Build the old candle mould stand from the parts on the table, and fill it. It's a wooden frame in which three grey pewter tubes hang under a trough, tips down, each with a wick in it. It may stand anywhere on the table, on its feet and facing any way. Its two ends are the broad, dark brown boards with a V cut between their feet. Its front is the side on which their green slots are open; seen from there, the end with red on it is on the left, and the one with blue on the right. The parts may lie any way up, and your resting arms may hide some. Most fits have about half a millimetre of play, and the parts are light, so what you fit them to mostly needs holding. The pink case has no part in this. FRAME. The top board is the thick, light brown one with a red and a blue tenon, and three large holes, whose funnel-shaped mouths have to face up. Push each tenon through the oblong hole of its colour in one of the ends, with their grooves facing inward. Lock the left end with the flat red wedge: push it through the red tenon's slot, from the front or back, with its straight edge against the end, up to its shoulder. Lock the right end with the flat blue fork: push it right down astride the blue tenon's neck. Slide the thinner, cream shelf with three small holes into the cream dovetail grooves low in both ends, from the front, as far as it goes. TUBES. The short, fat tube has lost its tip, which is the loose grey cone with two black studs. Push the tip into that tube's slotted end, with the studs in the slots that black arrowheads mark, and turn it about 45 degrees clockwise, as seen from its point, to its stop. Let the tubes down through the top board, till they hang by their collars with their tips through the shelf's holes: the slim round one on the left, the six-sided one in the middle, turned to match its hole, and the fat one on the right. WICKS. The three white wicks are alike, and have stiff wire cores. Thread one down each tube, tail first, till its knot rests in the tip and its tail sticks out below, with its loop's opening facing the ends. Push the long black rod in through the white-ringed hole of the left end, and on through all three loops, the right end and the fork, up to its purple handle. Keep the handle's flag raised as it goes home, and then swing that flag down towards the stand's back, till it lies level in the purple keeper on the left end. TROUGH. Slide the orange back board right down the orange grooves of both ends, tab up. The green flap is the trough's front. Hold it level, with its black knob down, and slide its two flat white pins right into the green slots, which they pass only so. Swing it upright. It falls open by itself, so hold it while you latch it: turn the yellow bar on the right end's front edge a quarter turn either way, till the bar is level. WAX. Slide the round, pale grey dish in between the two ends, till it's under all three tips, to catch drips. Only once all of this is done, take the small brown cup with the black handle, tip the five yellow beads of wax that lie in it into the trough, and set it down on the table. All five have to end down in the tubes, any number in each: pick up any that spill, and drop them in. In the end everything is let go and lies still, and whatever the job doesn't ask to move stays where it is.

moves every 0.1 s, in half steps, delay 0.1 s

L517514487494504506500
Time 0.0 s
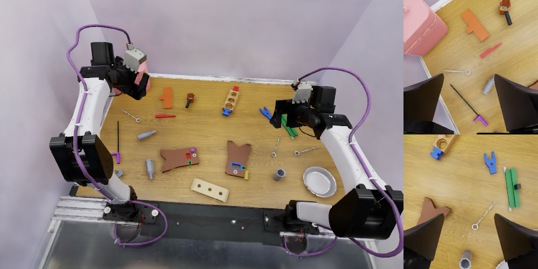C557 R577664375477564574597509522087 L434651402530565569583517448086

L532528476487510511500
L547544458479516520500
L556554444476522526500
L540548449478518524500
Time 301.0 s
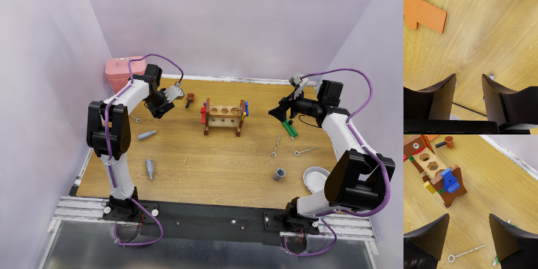C557 R572661389434538564570500572069 L448692401518593531546520413044

L436494420471500512500
L442490426475500510500
L453488437480500507500
L464496448484500507500
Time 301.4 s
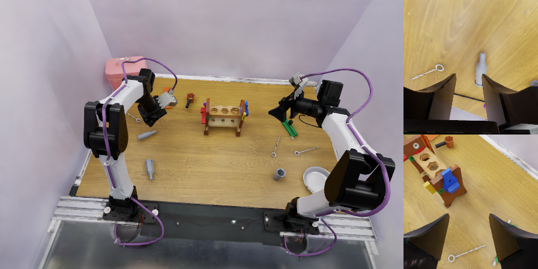C557 R572661389434538564570500572069 L440695391513598516546508412044

L475500462490500505500
L480502471494500504500
L482502477496500502500
L483500483
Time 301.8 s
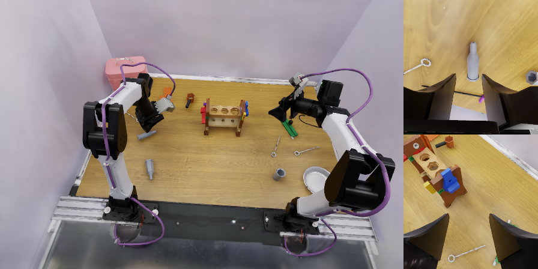C557 R572661389434538564570500572069 L437697386511599508546503411044

L483500487498498502500
L485500489
L485498493500498502500
L485502491
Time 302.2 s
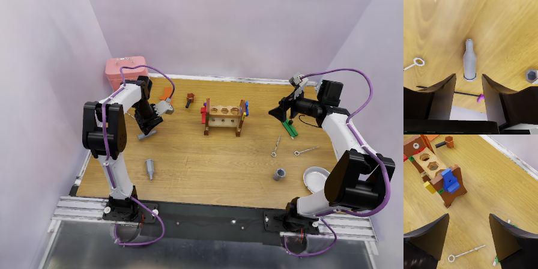C557 R572661389434538564570500572069 L436699383510599505546500411044

L488498495
L488496497
L490492503
L492492503
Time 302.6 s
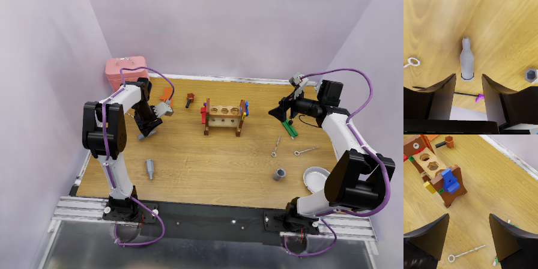C557 R572661389434538564570500572069 L435701382510599503546499411044

L490490505
L490492505
L492490505
L496490504
L498490502
L500490502
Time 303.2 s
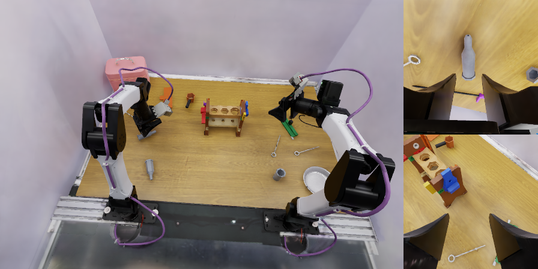C557 R572661389434538564570500572069 L434701382509599504546499411044

L500494502
hold
hold
hold
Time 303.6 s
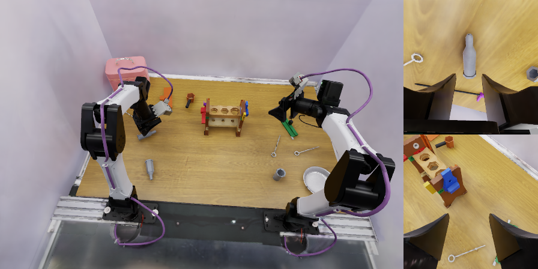C557 R572661389434538564570500572069 L434699382509599506546501411044

hold
L502510500
L504518500
L504526500
L502530502
L506534504
L508538505
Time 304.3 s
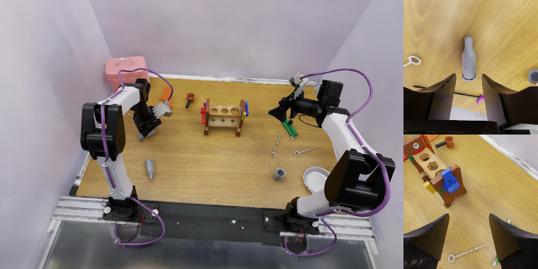C557 R572661389434538564570500572069 L434701382509599506546501411044

L508536503
L508538503
L508538501
L510540499
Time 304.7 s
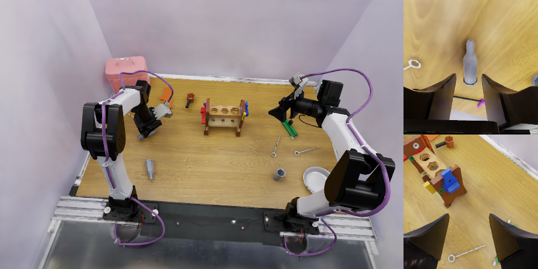C557 R572661389434538564570500572069 L434704383509599508546503411044

L510540499
L510538499
L508534499
L508530497
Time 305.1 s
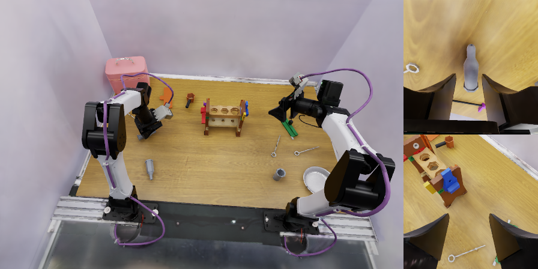C557 R572661389434538564570500572069 L434707383509599508546503411044

L508526497
L508524495
L508522493494500498500
L506522494494500498500
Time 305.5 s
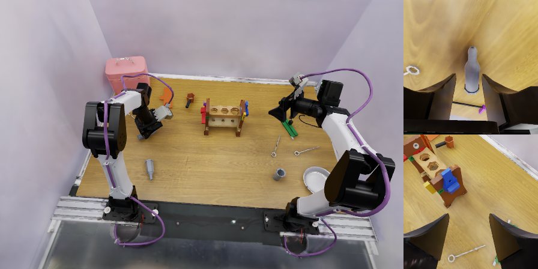C557 R572661389434538564570500572069 L434708384509599509546503411044

L508522493494500498500
L508518495494500498500
L506512496
L506504498
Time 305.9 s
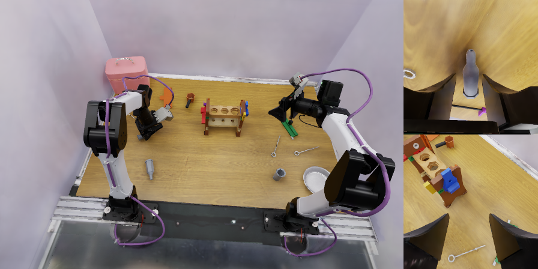C557 R572661389434538564570500572069 L434710383509599506546501411044

L506500500
L506498500500500500460
L506498500500500500460
L504500500500500500469
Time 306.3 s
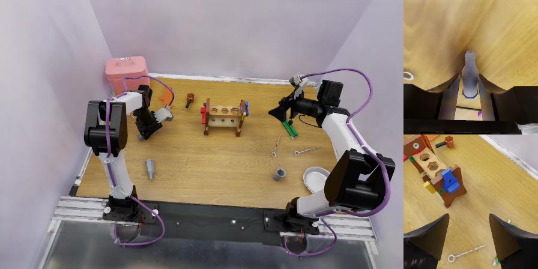C557 R572661389434538564570500572069 L434711383509599506546501411028

L502498500500498500478
L500498500500498500478
L500498500500498500478
hold
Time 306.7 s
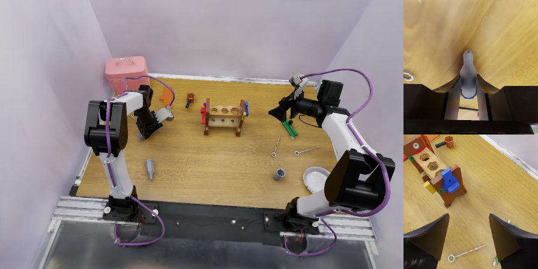C557 R572661389434538564570500572069 L435711383509599506546501411024

hold
hold
hold
R500498500500500500478 L500476500
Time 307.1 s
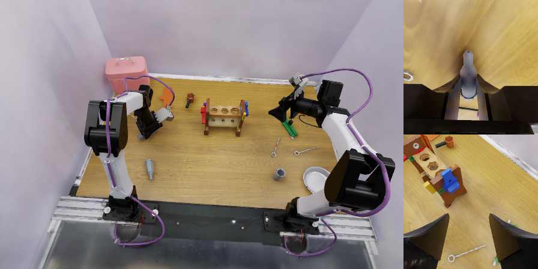C557 R572661389434538564570500572069 L435711383509599506546501411024

R500500500500500500478 L498452500
R500500500500500500484 L516428503504506506490
L533406508511512511490
L539408507513514513490
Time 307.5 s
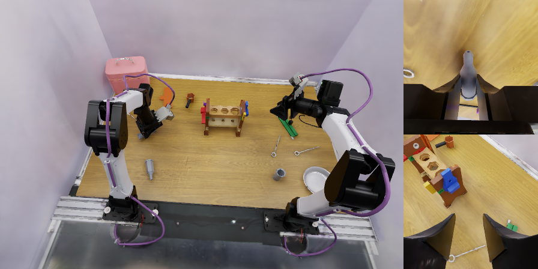C557 R572661389434538564570500572048 L436708383509600505545500411024

L546406503517516519490
L544410503520516523490
L540420501520514525490
L546416501524516524490
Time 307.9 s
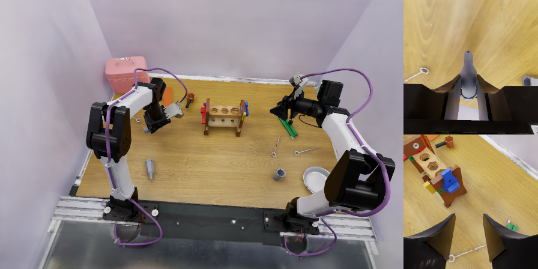C557 R572661389434538564570500572048 L446698383503599510535509407024

L544412501528514522490
L540410501530512522490
L544406501534514520490
L546406501536514519490
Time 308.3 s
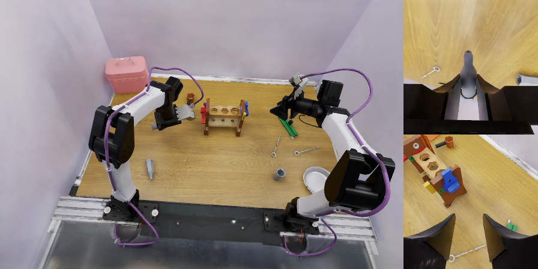C557 R572661389434538564570500572048 L456690382495598519523520405024

L540412499534512520490
L546412501536514519490
L550414502540516519490
L538424503535512515490
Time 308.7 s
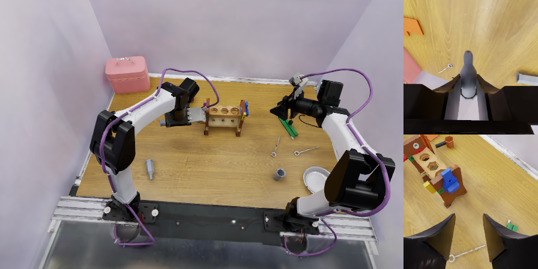C557 R572661389434538564570500572048 L466682381490594531510532406024

L544424503539514515490
L551422508543514513490
L541428513539512511490
L557432514543514509490
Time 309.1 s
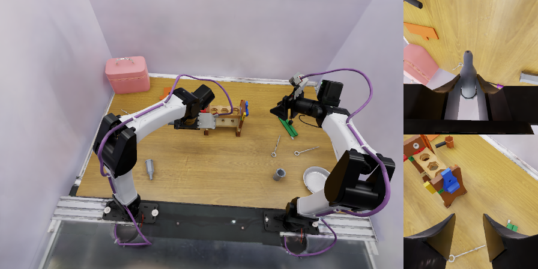C557 R572661389434538564570500572048 L475678378486589543496542410024

L565434517547516509490
L553442518543512507490
R477492510496498496500 L563452517545516509490
R455484519491494493500 L567464517545516513490
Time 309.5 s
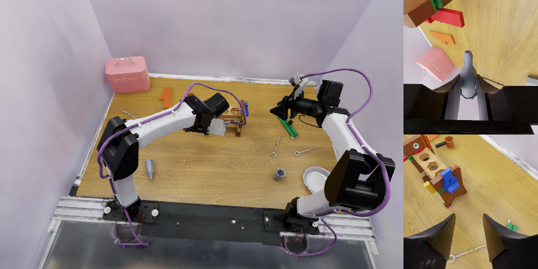C557 R572661389434538564570500572048 L485674376488582556484554417024

R455484521491496491500 L556472520539514511490
R439486519487496487500 L555486514537514515490
R437494513481498481500 L553492510535514517490
R427490515478498478500 L555494508538514519490
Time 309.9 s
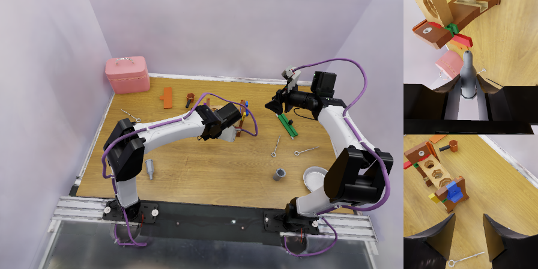C557 R564657392432542561566498575048 L495672375491574567475564427024

R420488508478498476500 L560496502538516519490
R424494498478498472500 L560496498540516519490
R425500489476500470500 L558494496539514517490
R449506490480502475500 L540486501535508513490
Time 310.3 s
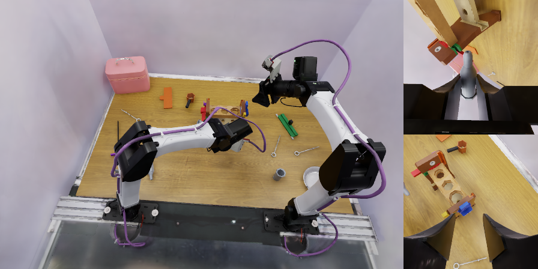C557 R550652395434552554561496579048 L505676373493565576463569438024

R452508479482502473500 L540486495535508511490
R452508471482502471500 L539486489537508513490
R436496471484500467500 L547490479539510515490
R446496476488500475500 L537490483533508514490
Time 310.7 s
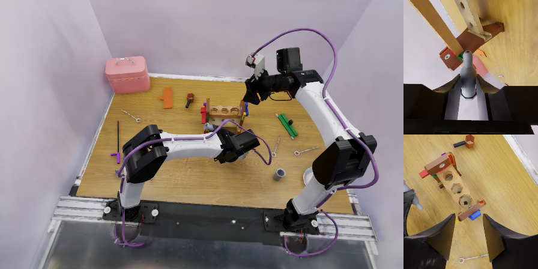C557 R540650394438562549558493581048 L512678370496556583455573449024

R451500465488500473500 L518484497527502508490
R461504457488502469500 L499474510520496505490
R448496454489500465500 L493470517518494501490
R455498461492500471500 L491474515516494503490
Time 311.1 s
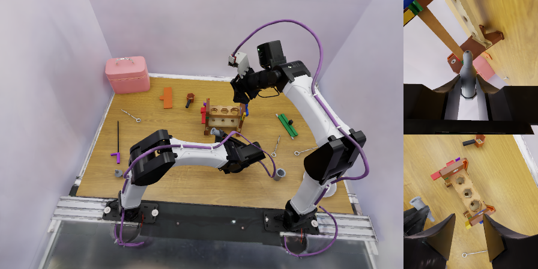C557 R529647390444570544552489585048 L518679366499550586450575456024

R462500453494500468500 L491476515514494503490
R472504446494500466500 L491478513512494503490
R466496440495498462500 L491486511508496503490
R455492427499494460500 L493490509506496502490
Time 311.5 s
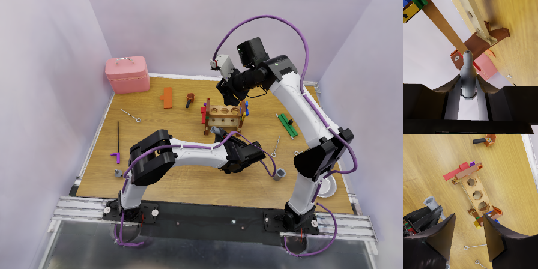C557 R520644383451577541545483587048 L517677367498546589450576459024

R460496421501494456500 L496496506
R479506427499498458500 L498498502
R489516427501498454500
R495524426500496450500
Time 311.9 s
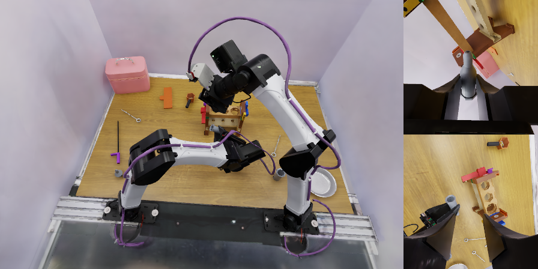C557 R509641372459583538533475591048 L517676368496544590450577460024

R504526442501500456500
R509546461495502462500
R523562482490506467500
R526568494488508469500
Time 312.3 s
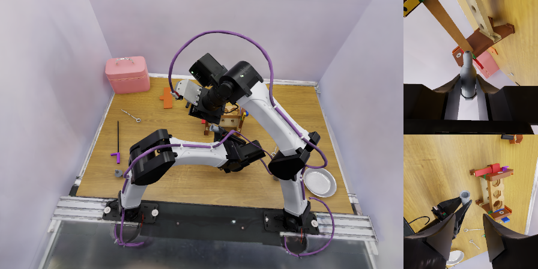C557 R504644363469588536523470593048 L517676368496544590450577460024

R520568501490508475500
R516562505493508480500
R515554507495508484500
R509528511501508492500
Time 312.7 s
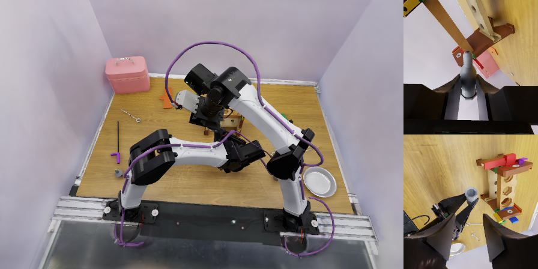C557 R507654361481594528520475595048 L517676368496544590450577460024

R505516518506508498500
R505516518506508498500
R507520516506508496500
R507516516506508498500
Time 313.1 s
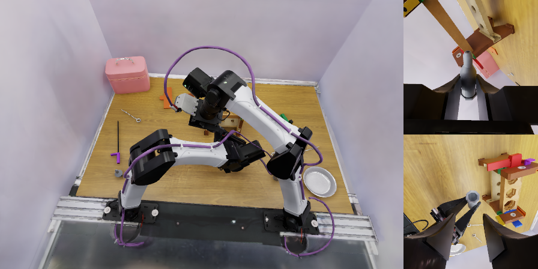C557 R507658362482595527520476595048 L517676368496544590450577460024

R505514516508506497500
R507510516508506499500
R509502513508506499500
R511494511508506499500
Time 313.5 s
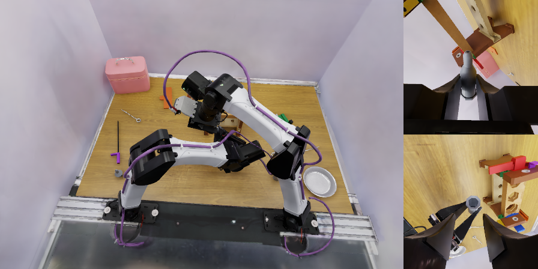C557 R506662363483595527520477595048 L516676368496544590450577460024

R511486507508506499500
R510486505508506499500
R512486505508506499500
R512486505508506499500
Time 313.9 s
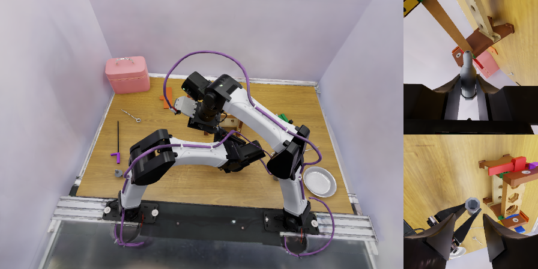C557 R506663364484595527520476595048 L516676368496544590450577460024

R510486503506506500500
R510486501506504500500
R506490502
R504496500
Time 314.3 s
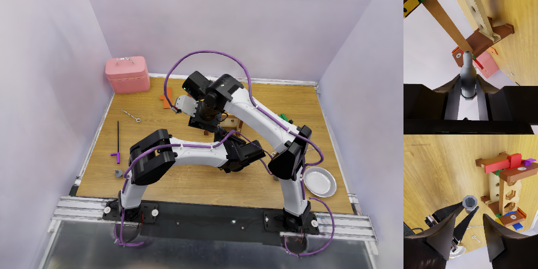C557 R507661365484594530522473594048 L517676368496544590450577460024

hold
R500506498
R498504500
hold
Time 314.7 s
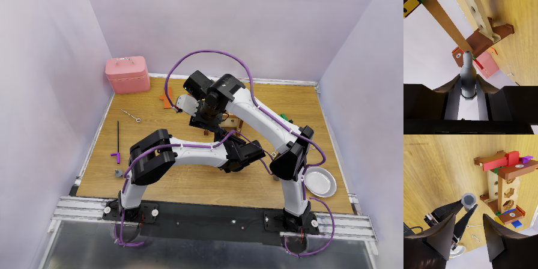C557 R507661365485594531522472594048 L517676368496544590450577460024

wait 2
R498512500502502500500
R498524500506504500500
R498532506504504500500
R497528512506504502500
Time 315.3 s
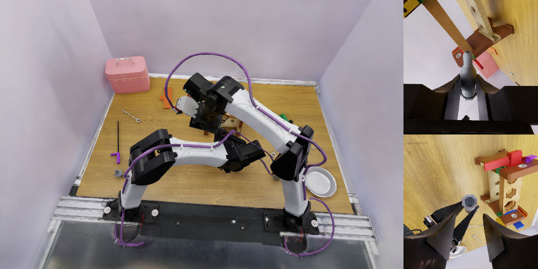C557 R508664364487594531523473593048 L517676368496544590450577460024

R493512517506502504500
R493512513506502504500
R495510510
R497512510
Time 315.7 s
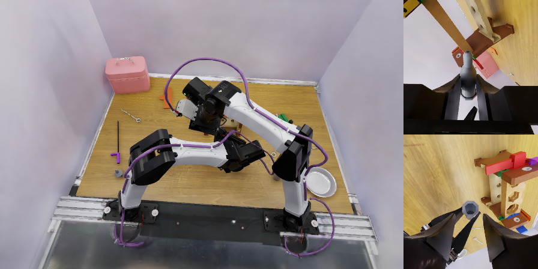C557 R507667366486594532524471593048 L517676368496544590450577460024

R497512510
R497512510
R499512508
R501510508
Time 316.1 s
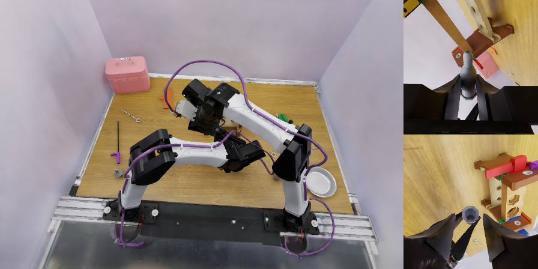C557 R506669367486593533524471593048 L517676368496544590450577460024

R502506506
R504506506
R504506504
R504504502
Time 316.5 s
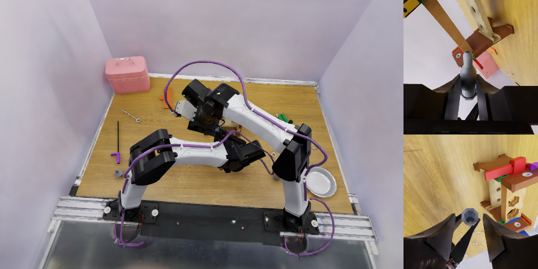C557 R506670367485593534524470592048 L517676368496544590450577460024

R504502502
R504502502
hold
hold
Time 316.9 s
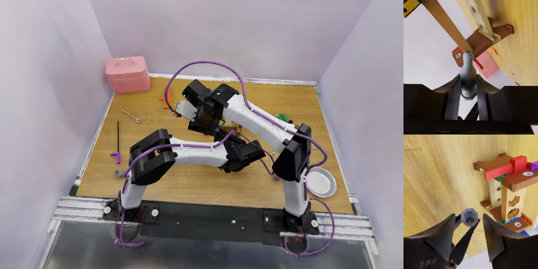C557 R507671367486593534524470592048 L517676368496544590450577460024

hold
R498496500
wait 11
R500498500500498500460
R500496500500498500460
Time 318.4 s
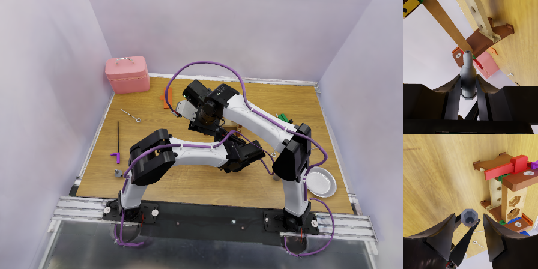C557 R507671367486593534525470592042 L517676368496544590450577460024

R500498500500500500464
R500498500500500500473
R500498500500500500473
R500498500500500500473
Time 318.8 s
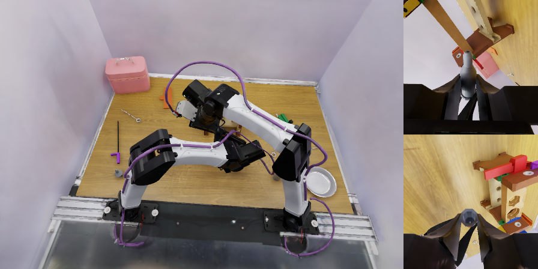C557 R507670368486593534524470592028 L517676368496544590450577460024

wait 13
L498504500
hold
hold
hold
L500504498
L500504498
L500504498
L500504498
L500504498
hold
L500504500
hold
L500504500498500500515
L500504500498502500515
L500504500498500500514
R500506498
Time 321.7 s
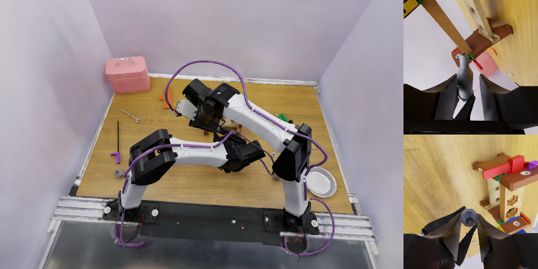C557 R507669368486593534525470592028 L516677368496545589450577460037

R502508498 L502492502
R502508498 L502492502
R502508498 L502492502
R502506498 L502492502
R502506498 L502492502
R502506498 L503486490
R504506498 L502482478
R504506498 L501478466
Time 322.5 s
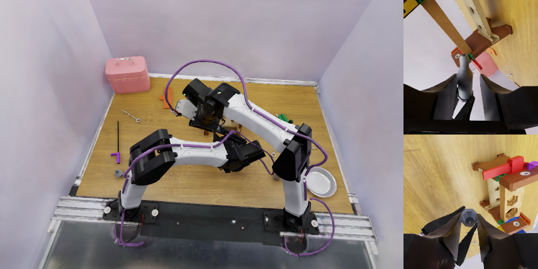C557 R506669368485593534525470592028 L517676367496545589451577459038

R504506498 L499476460
R502506498 L501472454
R502506500 L497470456
R503496510501502508490 L492472471
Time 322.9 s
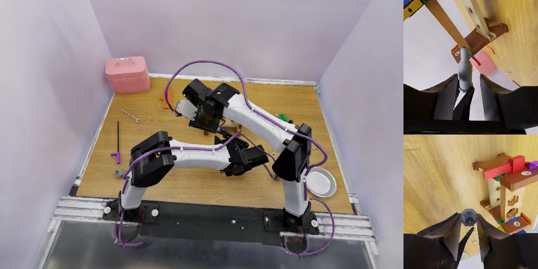C557 R507670368486593534525470592028 L518675362497547588450576458038

R503490520503506518490 L489476485506498502500
R500478528506508528490 L488478495508498501500
R497460538511510537490 L490478499508498501500
R489438545515512547490 L490478499508498501500
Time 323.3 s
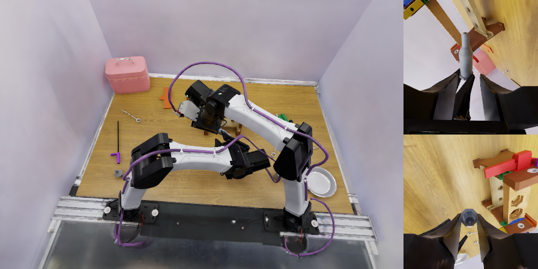C557 R509673369486593533527472592028 L518674359496548588450575457038

R483432545518512551490 L492478499508498501500
R482430549518514555490 L492478499508498499500
R480432554518514559490 L494480498506500500500
R480430558519516561490 L475468494501500490500
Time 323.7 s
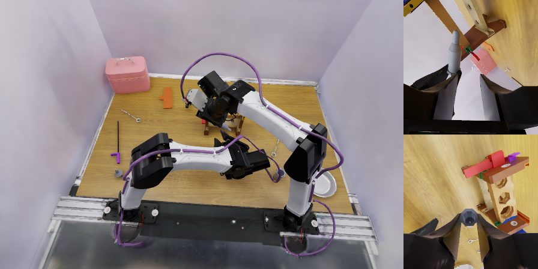C557 R511667375473588540539472588028 L517674360495546589450576458038

R478424560521516565490 L457458489497500482500
R476422556521514561490 L434452481490500475500
R474420552520510559490 L428454477486502469500
R471422548520508553490 L430472475482504469500
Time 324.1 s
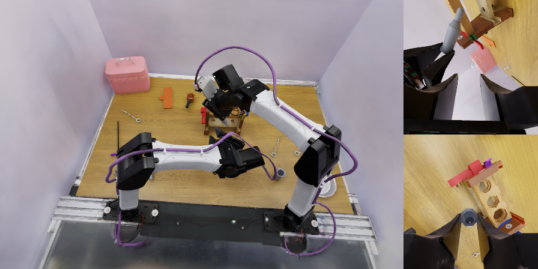C557 R513663382460578548553477582028 L510665358499544590457581459038

R473426546520508553490 L430492471478506472500
R477426544520508551490 L431508467474508472500
R481424542520508551490 L435516465474508472500
R484414549524510554490 L433524465469508466500
